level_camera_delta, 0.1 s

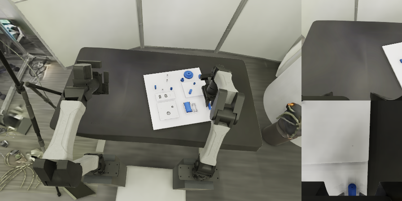R 349 913 455, 1 100 -1, 99 -1 12, 28. L -245 702 444, 3 66 75, 100 1 -5, 73. Camera 934, 0 88 47, 100 0 0

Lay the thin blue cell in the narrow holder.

R500500501500500499478 L500500500500500500500
